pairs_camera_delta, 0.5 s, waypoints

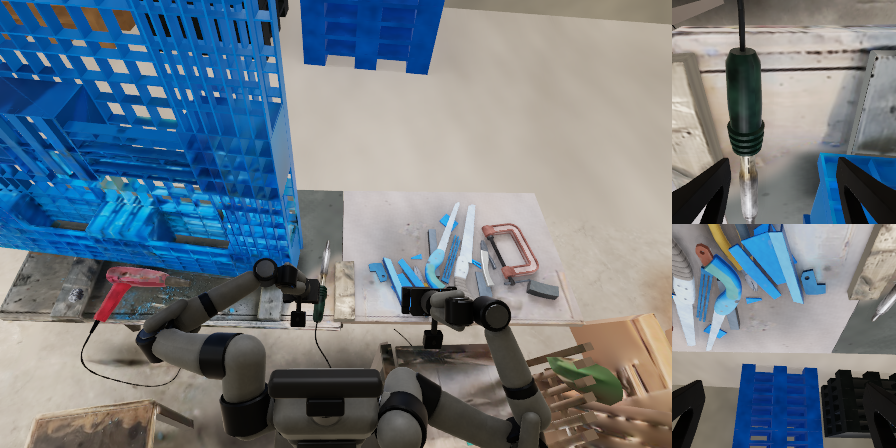R 227 189 986, -2 3 100, -100 -1 -2, 89. L -101 232 1184, 2 46 89, -100 -3 3, 60. Camera 1250, 1 -57 -82

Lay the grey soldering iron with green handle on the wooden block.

R: grip=-1 | L: position x=+44 y=-2 z=+56 rotation rx=+4.7 ry=+2.8 rz=+2.0 grip=+1
